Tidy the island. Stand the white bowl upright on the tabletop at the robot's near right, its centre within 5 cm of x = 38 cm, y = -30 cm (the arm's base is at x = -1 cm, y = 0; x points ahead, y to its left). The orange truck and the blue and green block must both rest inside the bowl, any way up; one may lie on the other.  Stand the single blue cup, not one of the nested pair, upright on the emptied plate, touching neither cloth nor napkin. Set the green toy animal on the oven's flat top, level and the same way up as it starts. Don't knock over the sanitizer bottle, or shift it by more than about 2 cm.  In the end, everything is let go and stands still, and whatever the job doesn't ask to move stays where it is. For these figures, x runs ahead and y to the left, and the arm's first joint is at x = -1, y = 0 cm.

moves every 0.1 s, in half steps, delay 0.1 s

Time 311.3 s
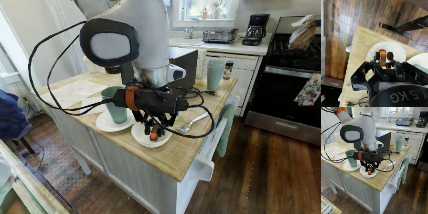C533 R493581337499600500403499524053e415432317

R509506499
R507504498
R505504498
R503504499
hold
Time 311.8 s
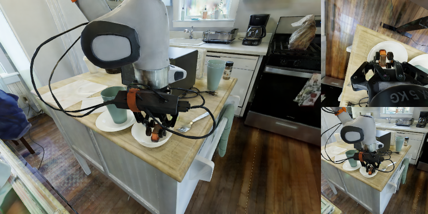C533 R494582336500600500403500523053e416433318

hold
hold
hold
hold
R500498500499500502514
R498498499499500502512
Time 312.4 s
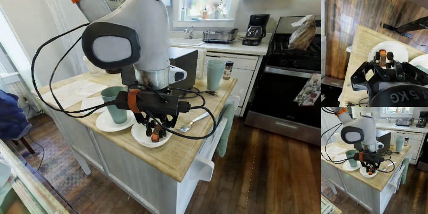C533 R494582336500600500403500523053e417433318

R498498499499500502512
R496498499499500502506
R497472501
R499446504
R506408524
